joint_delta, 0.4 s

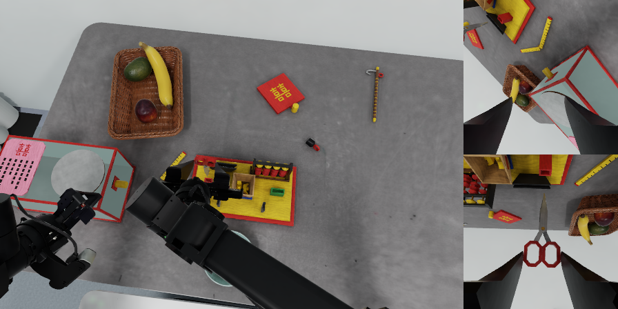R joints 63 120 107 -45 48 -132, 349 83 193, 81 -2 -59, 1 100 -2, 45. L joints 8 47 53 -57 16 139, 234 289 211, 62 -17 -77, -51 66 -55, 62. Camera 144 5 765, 38 4 -92, 11 -99 0

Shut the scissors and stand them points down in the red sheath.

R500495459553504497489 L500500500500500500501
